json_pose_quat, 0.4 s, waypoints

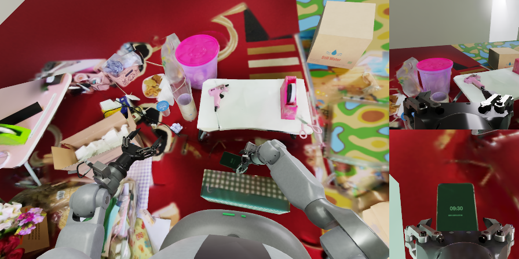R 475 21 10, 13 48 -87, 97 -26 0, 97. L 416 342 398, 93 -25 -27, -27 -96 -1, 97. Camera 118 4 1013, 46 23 -86, 17 -97 -17
{"right": {"position": [0.475, 0.021, 0.010], "rotation": [0.155, -0.766, -0.590, -0.204], "gripper": 0.097}, "left": {"position": [0.416, 0.342, 0.398], "rotation": [0.077, 0.788, -0.110, 0.601], "gripper": 0.097}}

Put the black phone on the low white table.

{"right": {"position": [0.474, 0.025, 0.009], "rotation": [0.159, -0.764, -0.591, -0.206]}}
